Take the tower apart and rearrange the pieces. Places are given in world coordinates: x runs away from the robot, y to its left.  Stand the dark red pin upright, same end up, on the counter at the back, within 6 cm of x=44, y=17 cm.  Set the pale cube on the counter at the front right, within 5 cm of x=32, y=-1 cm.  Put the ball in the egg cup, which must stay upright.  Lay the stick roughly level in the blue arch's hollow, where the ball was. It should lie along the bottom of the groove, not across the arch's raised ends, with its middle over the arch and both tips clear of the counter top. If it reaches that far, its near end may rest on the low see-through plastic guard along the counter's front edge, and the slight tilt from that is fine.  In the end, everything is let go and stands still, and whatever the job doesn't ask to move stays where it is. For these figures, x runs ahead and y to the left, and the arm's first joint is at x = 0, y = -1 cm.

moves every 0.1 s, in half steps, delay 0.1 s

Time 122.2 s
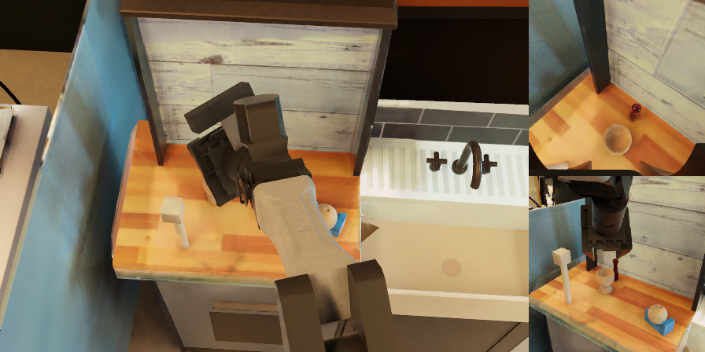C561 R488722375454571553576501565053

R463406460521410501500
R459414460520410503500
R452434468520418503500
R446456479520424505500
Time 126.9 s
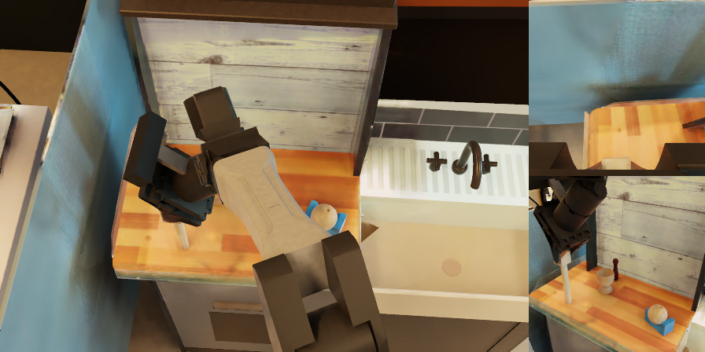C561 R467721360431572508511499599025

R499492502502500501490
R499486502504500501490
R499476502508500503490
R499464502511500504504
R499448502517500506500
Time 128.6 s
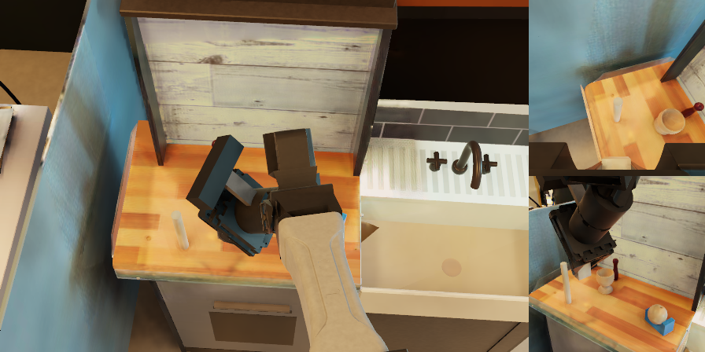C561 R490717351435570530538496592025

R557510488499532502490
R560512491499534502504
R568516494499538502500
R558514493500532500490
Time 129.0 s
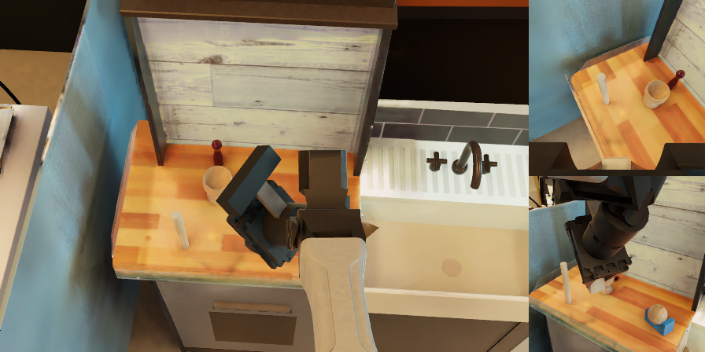C561 R500721349441570539554499584025

R559518495502534501490
R565522502503538499490
R556518498501532498504
R556524503500534500500
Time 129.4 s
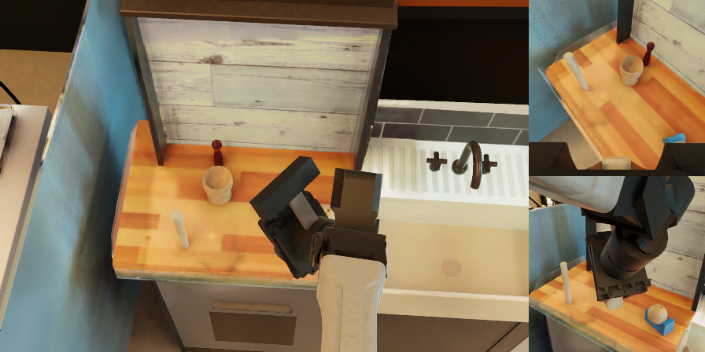C561 R511725348449571549569500572025

R562528509503538499490
R552524503500532500490
R551534505496534501490
R558542516498540499504
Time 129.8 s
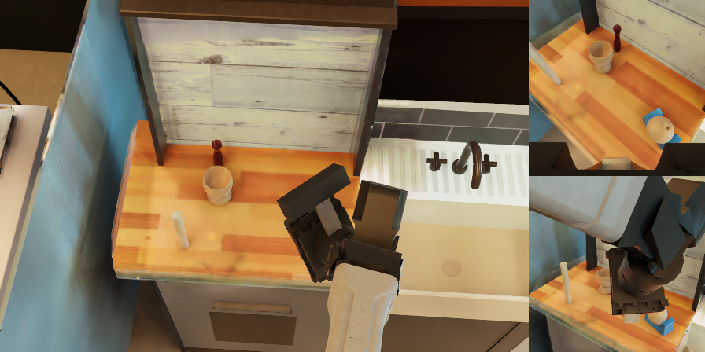C561 R520729350459571557580499559025

R547538510496534501500
R544544509493536502490
R546546520496538501490
R543542517495536502490
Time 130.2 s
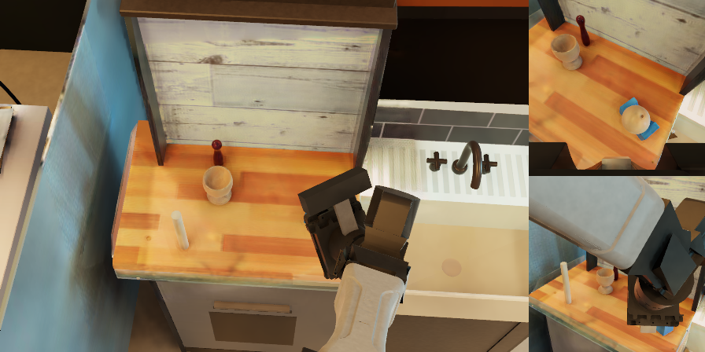C561 R527735354470570564589497545025

R532544511492528504504
R526538516495520502500
R521536518497516503490
R518530515497514501490
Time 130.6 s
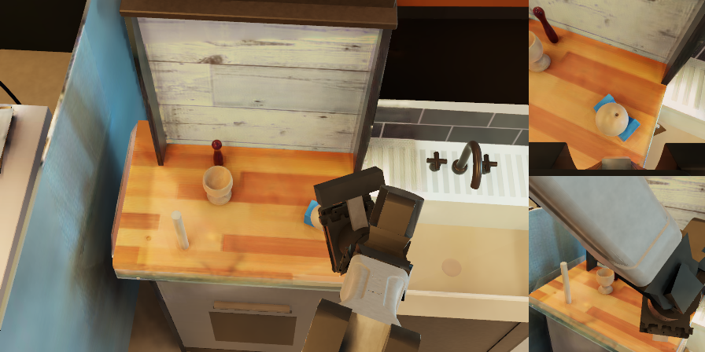C561 R532742357477572566594498534025

R515518512499512502490
R509516503499508502504
R508516503500506500500
R506518500500506500490
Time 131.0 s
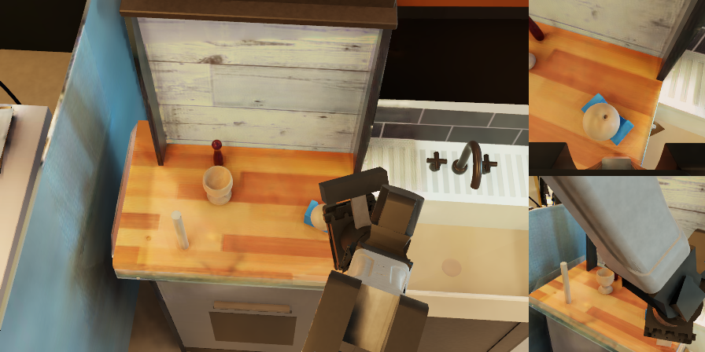C561 R534746359479572566595499531025

R504520495
R502520494
R502518494499504502504
R501512496
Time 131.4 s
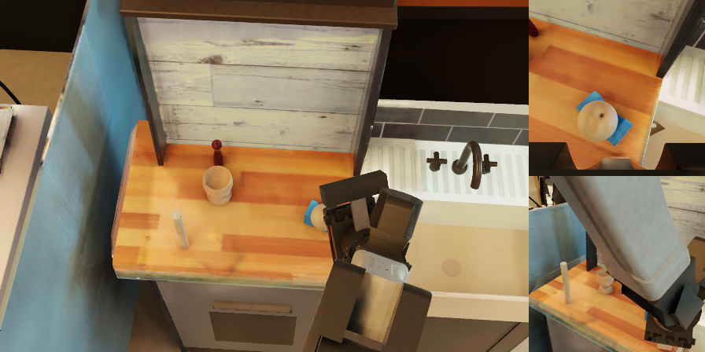C561 R534748359480572566595499530025

R501508496500502500490
R503502499
hold
R503502499500504500504
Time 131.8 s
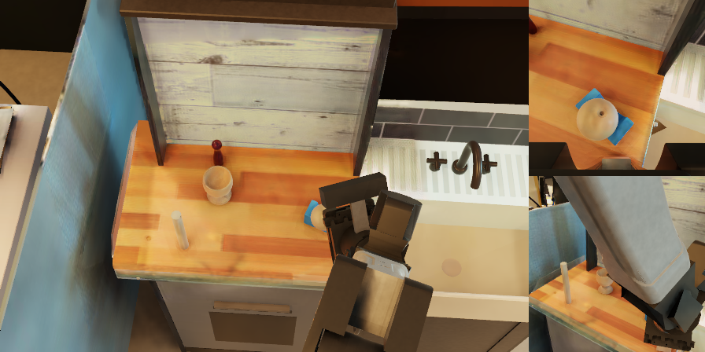C561 R534749359480573566595499530025

hold
R503502499500502500490
hold
hold
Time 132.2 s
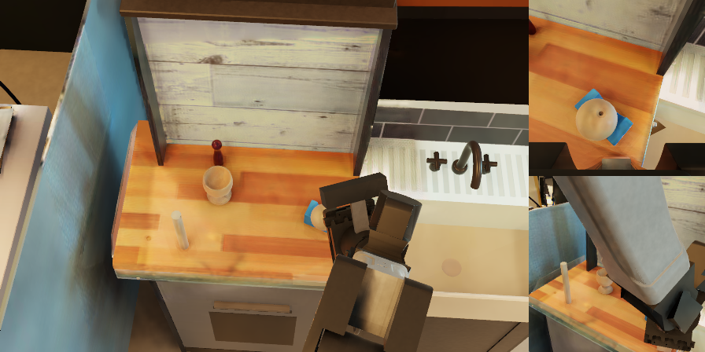C561 R534749359480572566595499530025

R501502498500502500504
hold
R501502496499502502490
hold
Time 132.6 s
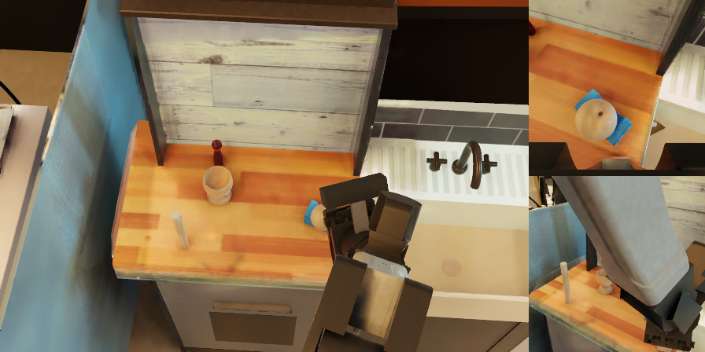C561 R534749359480572567596499529025

R501502496500500500524
R499500497500500500525
R499500497500498500518
R501496504
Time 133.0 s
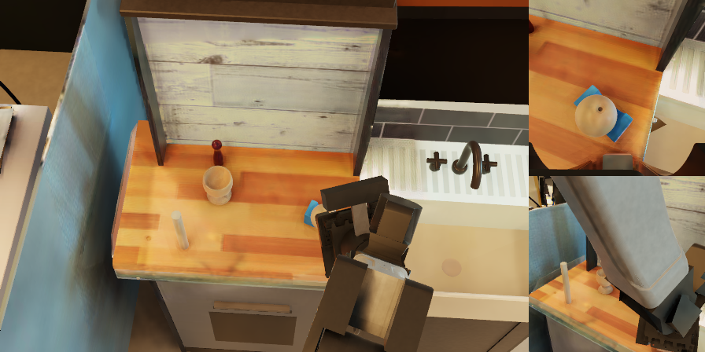C561 R535750358481573566596500528050

R500494506
R500494506
R500494506
R500494506
R496486511505496498500
R493476519510496497500
R493456527517494495500
R493438533522494493500
R494424530522486491508
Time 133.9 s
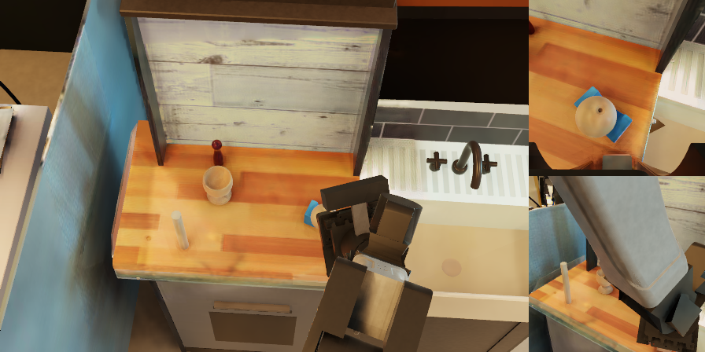C561 R535748359481571568596498529048

R497424520517482489508
R495432521506468489513
R491436526499456491508
R486446535496446492506
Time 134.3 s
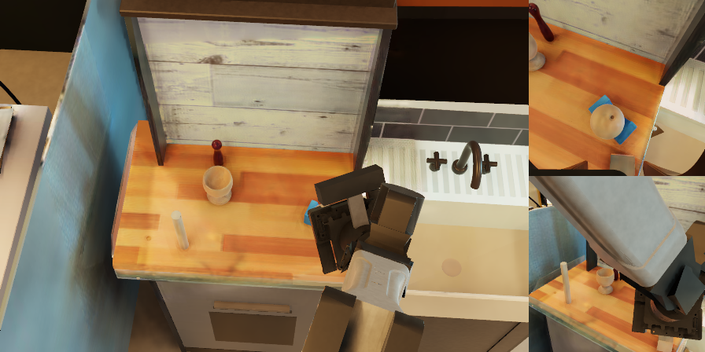C561 R533741358476573564592497538064

R484458539494444494500
R484476535496452494500
R486482535499460496500
R488484530506472496500
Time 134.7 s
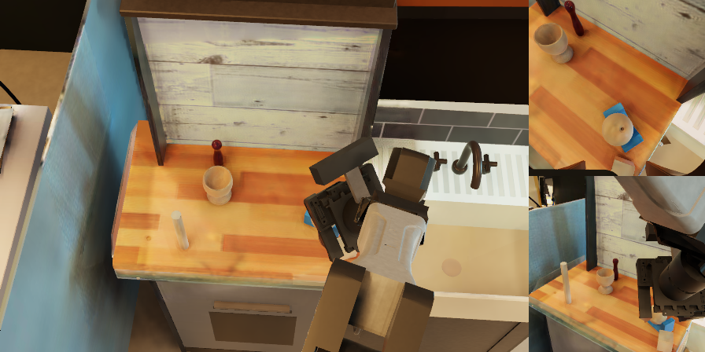C561 R531737361462578549581502558066

R491486525508482496500
R494488517507490498500
R493490514504494499500
R493490514504494499500
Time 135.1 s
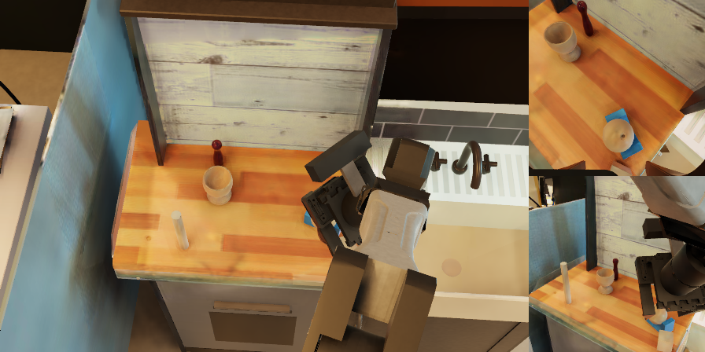C561 R531736363460579547576501564066

R493490514504496499500
R496492511
R498496506
R499498504
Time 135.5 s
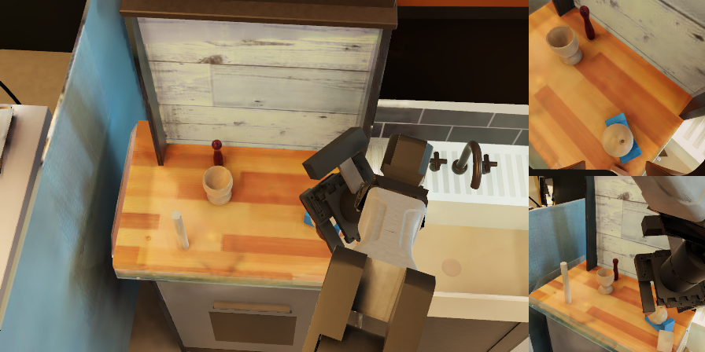C561 R530735364459578547575500566066

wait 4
R495510509
R490520516
R485530514
R485532505493502502500
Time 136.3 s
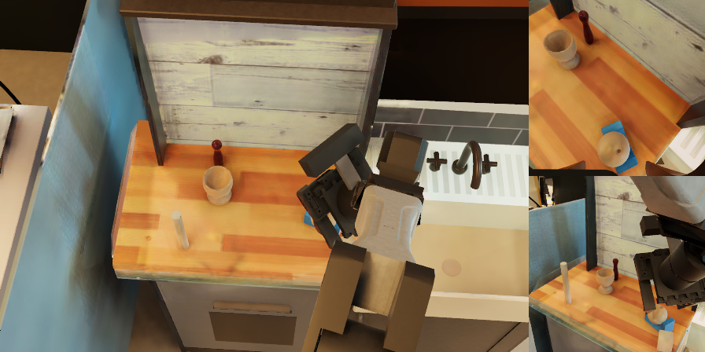C561 R529736367459577549574497567066

R487532500493504502500
R492528499494504500500
R493524495494506500500
R494526492492506499500
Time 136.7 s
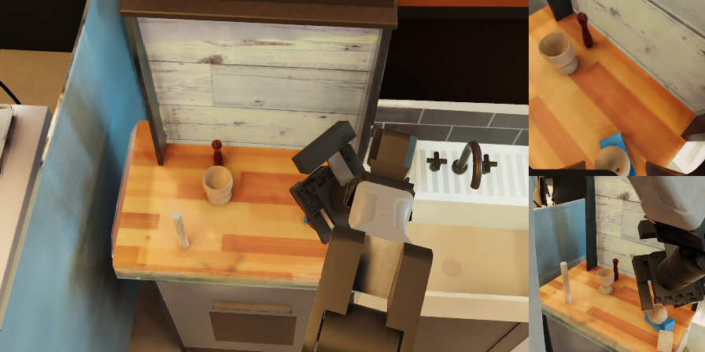C561 R526739370457576549573497568066

R497528490492506499500
R495530490492506499500
R496530488492506499500
R497526484492506499500
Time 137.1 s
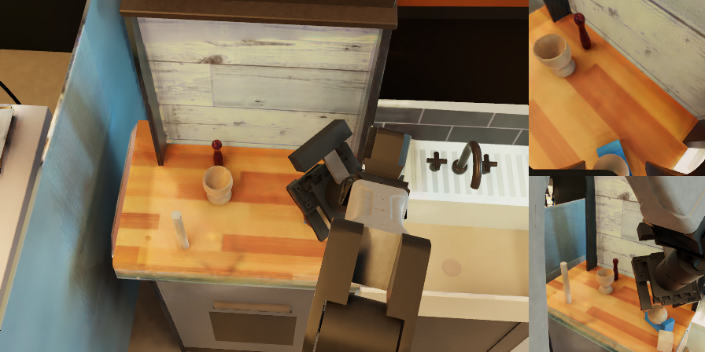C561 R525741372458576550573496568066

R499524478489506500500
R502522477489506500500
R502522477490504499500
R502520477490504499500
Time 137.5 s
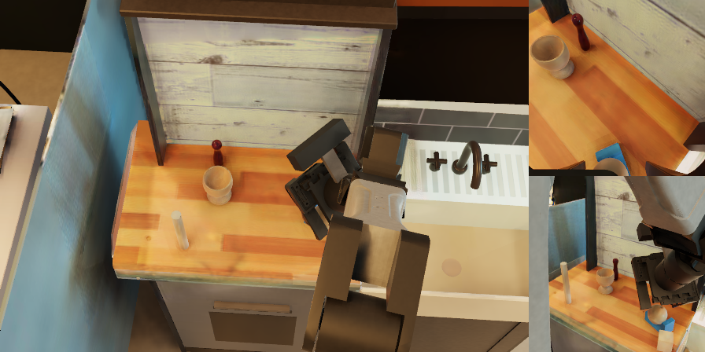C561 R525741373458576550574496568066

R502520477490504499500
R499518478492504499500
R498516480491502501500
R498510487
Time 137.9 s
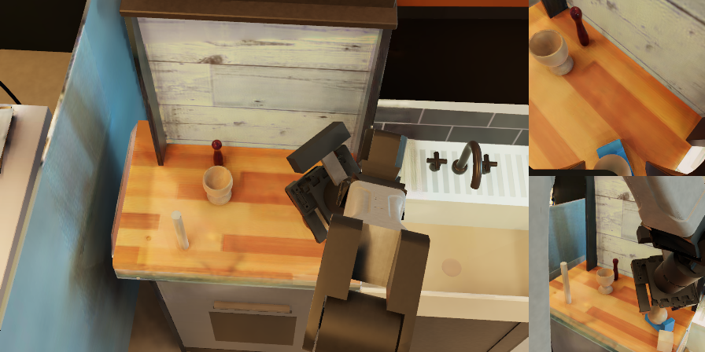C561 R525743371459577548574498567066

R499504496
hold
hold
R501500498500500500466
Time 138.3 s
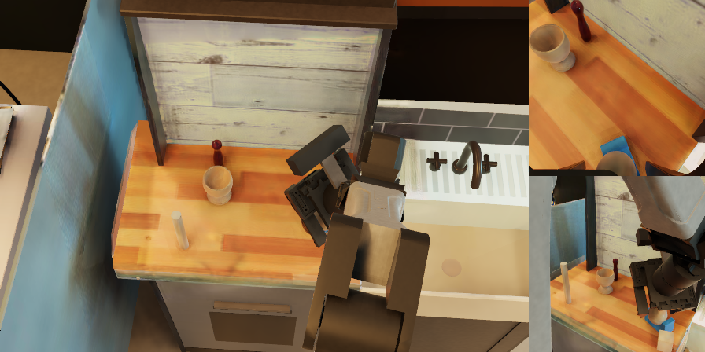C561 R525744370459578547575499567066

R501500498500500500466
R501500498500500500480
R500498500502500501493
R500498500502500501493
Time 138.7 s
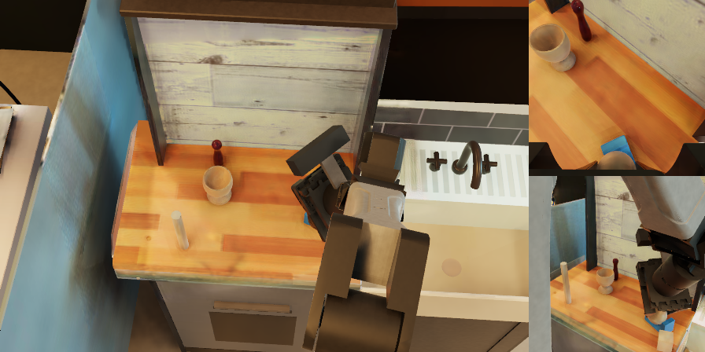C561 R525744370459578547575499567039

R500498500502500501493
R501490503504500499490
R502482507507500498490
R504456514514500496504
R505432521521500495500
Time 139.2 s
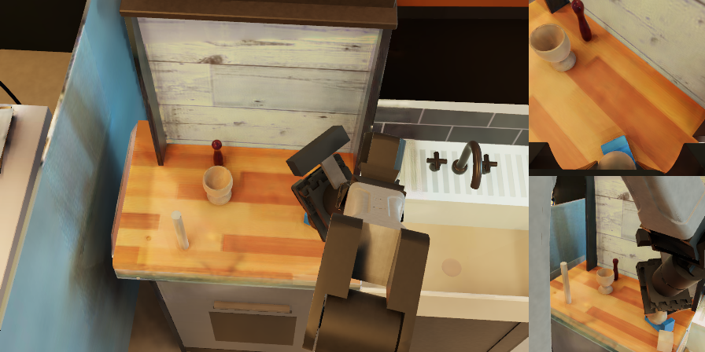C561 R525744370459578547575499567039

R489404530520510496500
R472390532514520496490
R429396534506540500490
R400400543506558502504
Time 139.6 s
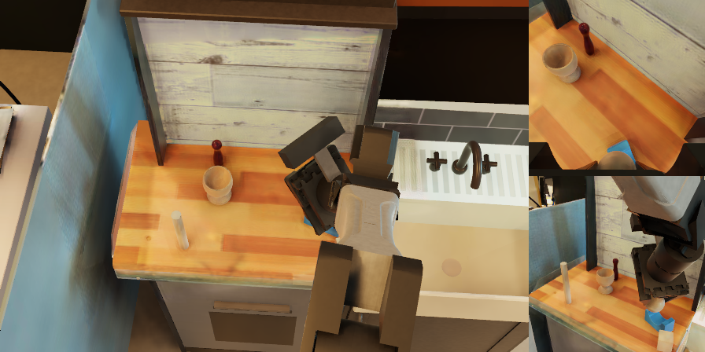C561 R521735370462577551577496564039

R381416543504574506500
R379432544502586507500
R392448549504588508500
R405462554504584508490
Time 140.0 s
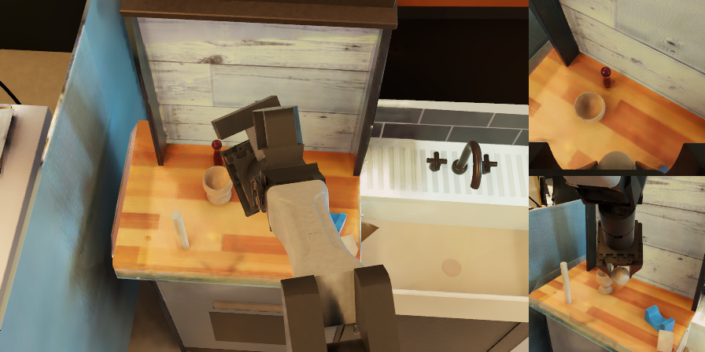C561 R498727373476579556590497543039

R436482550502568505490
R456488546505550504504
R479480541509532503500
R488472534511518504500
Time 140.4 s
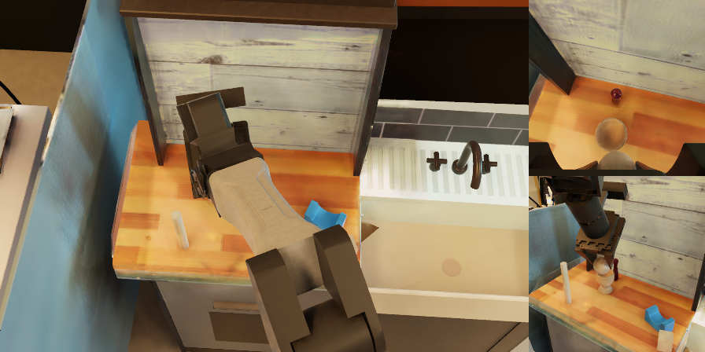C561 R486728376492581559599498517039

R493470527509510503500
R491470526509506503490
R489470526509504503490
R488472523509502503504
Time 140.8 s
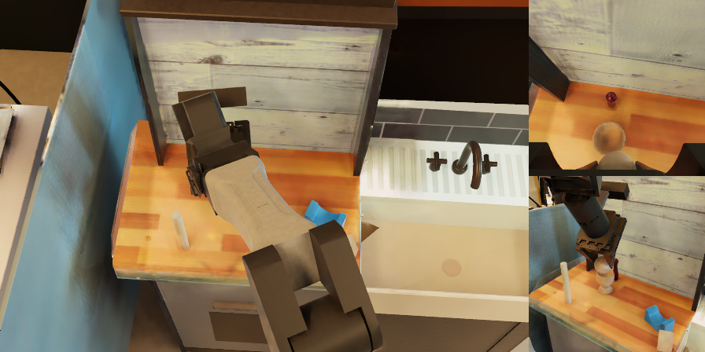C561 R487728378495580560599498511039

R490478518508500503500
R492488510
R495494507
R497496503502500501490
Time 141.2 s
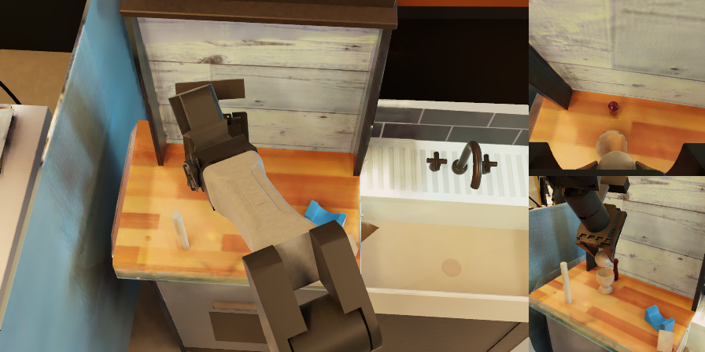C561 R486725380495578562599498510039

hold
R499500502500500500504
hold
hold
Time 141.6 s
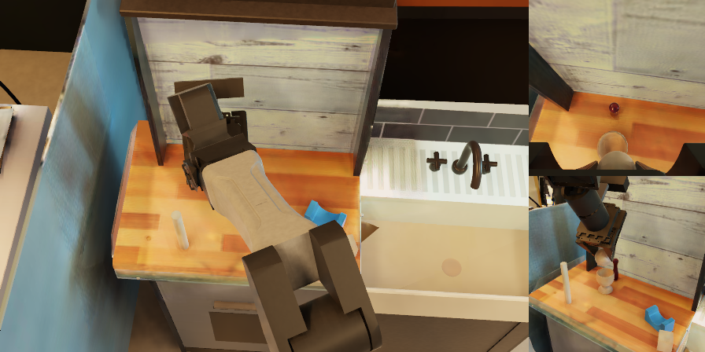C561 R485725380495578563599498510039

hold
R500500500500500500490
R495510515
R488520528500500500504
R490520524
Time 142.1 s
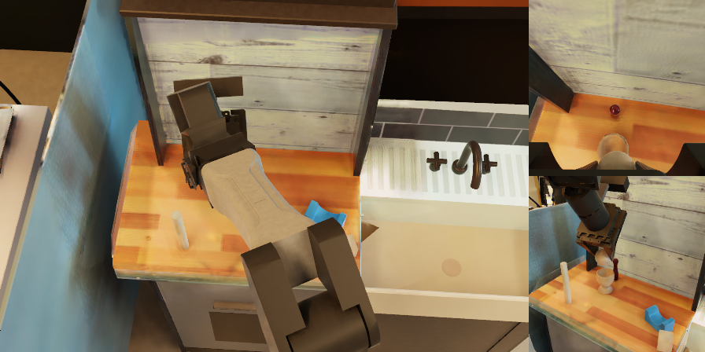C561 R485725382495577563599499510039

R496526511
R497524508
R498526506499500502490
R502530501
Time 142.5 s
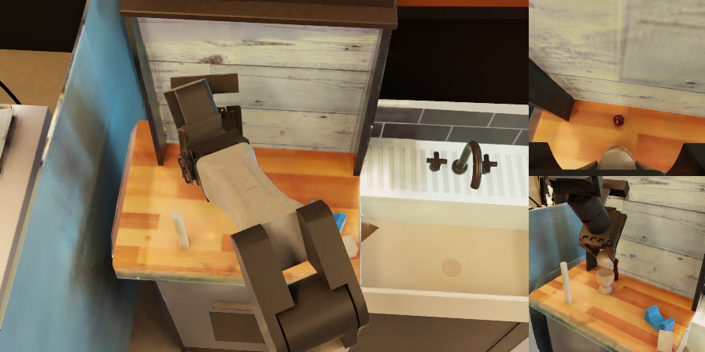C561 R483728385494577564599499510039

R504526495496500499504
R505528491
R506530489
R507534486
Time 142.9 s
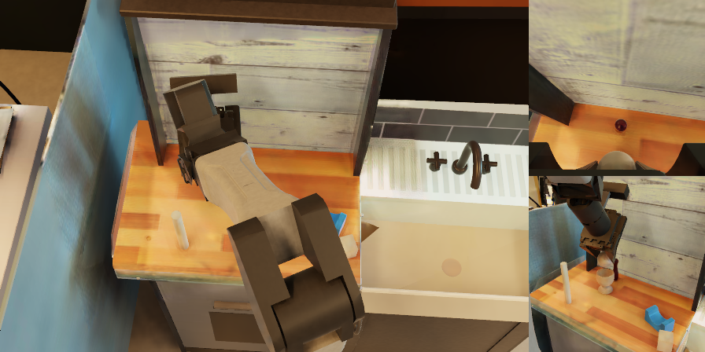C561 R482730387494576565599499510039

R510540482492500497490
R512538479492500497490
R513538475491500497504
R513534475491500497500
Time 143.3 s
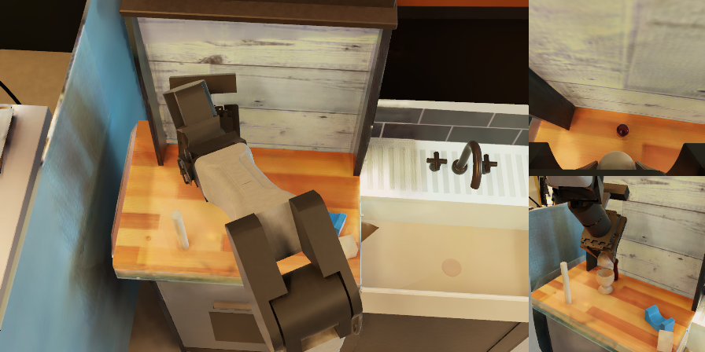C561 R482731388493575566599500510039

R512532477491500497500
R512532477491500497500
R512532477491500497490
R511526481492500497490
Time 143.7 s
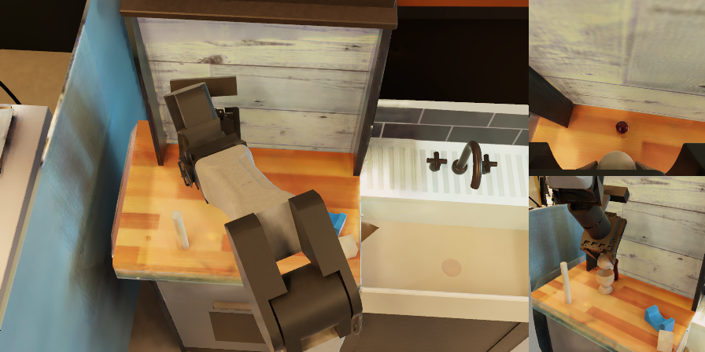C561 R482732387494576565599499510039

R506514489496500499504
R502504494
hold
hold
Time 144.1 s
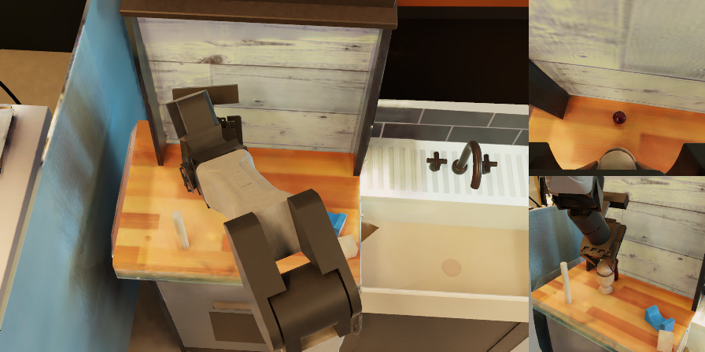C561 R483735385495578563599498510039

R499498502499500502490
hold
R497498501500500500521
R497498501500500500521
R499498502500500500515
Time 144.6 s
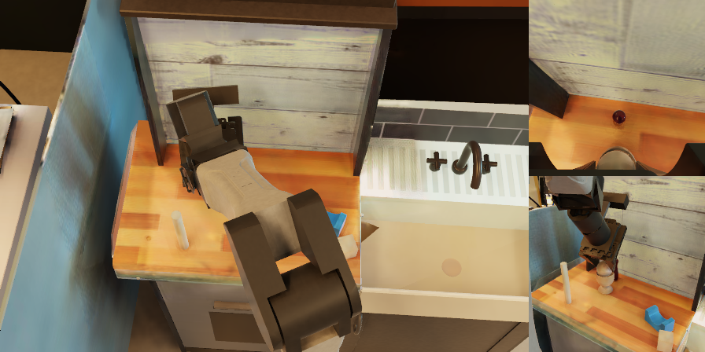C561 R483735385495578563599498510053

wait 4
R501488504504500501500
R500478506506500502500
R499454508511500504500
R500430511517502506500
R496420499511508512500
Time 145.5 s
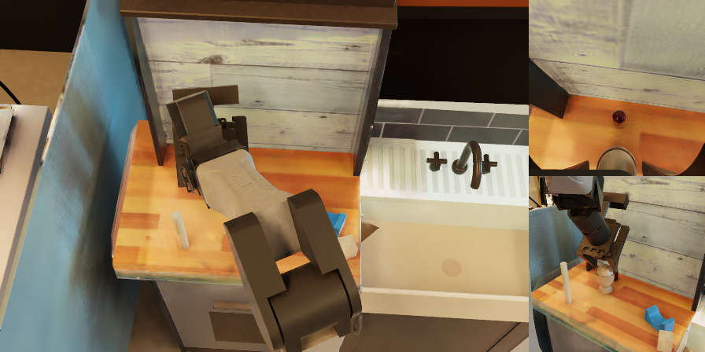C561 R483735385495578563599499510058

R493416485503514516500
R491426482491530526500
R489432488486544533500
R485436488483554543500
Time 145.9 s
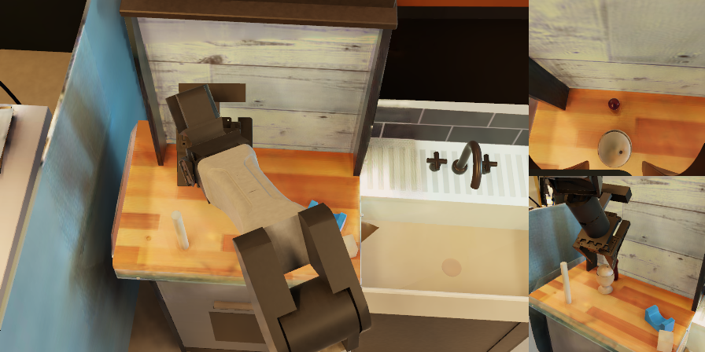C561 R484729379497583556600503501058

R485442488481560548500
R483450488476560551494
R479454486471560551494
R474458489470558551500
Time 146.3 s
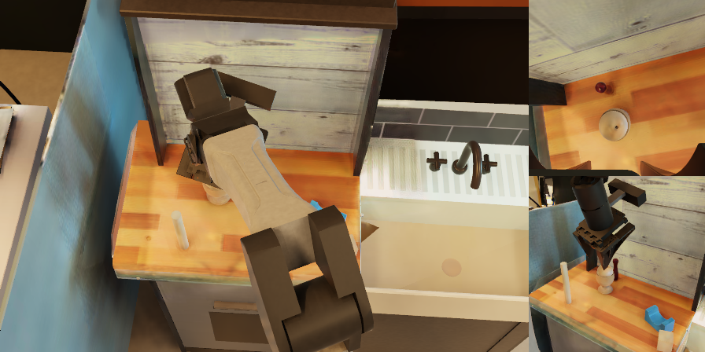C561 R484725373496591542594518470052

R472466488465556551500
R472478488460552547500
R475482487458548547500
R472482488457546544500
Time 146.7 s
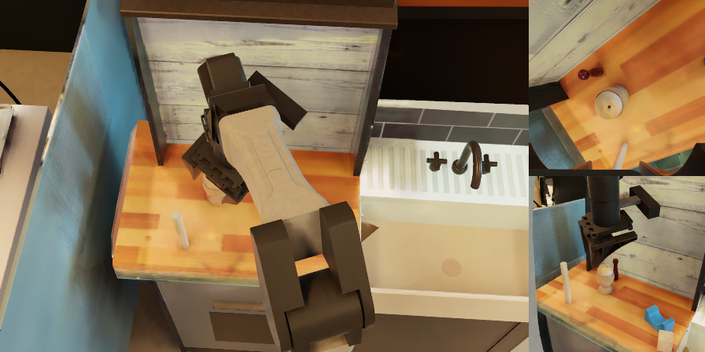C561 R483722369486596524576526440052

R472478488458544542500
R472478490454544541500
R472478490452542540500
R473480493453540537500
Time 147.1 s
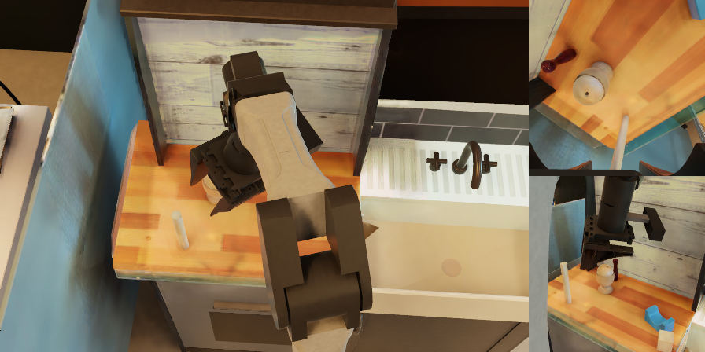C561 R481722364471596502555518418052

R470480494456538535500
R466482494465530528500
R465484492473522522500
R475484498487514514500
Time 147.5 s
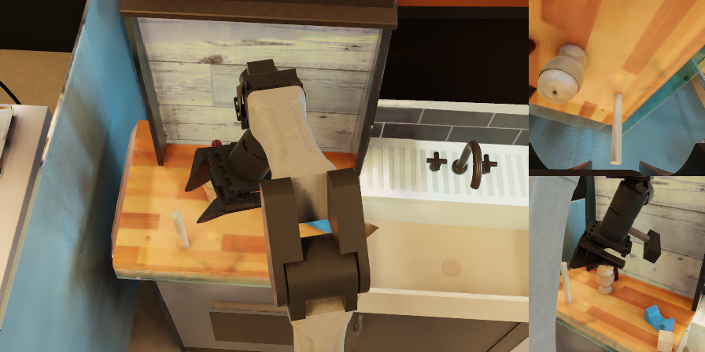C561 R477721361456589486537504407052

R485488501493508508500
R493492502496504505500
R496494501
R497496501
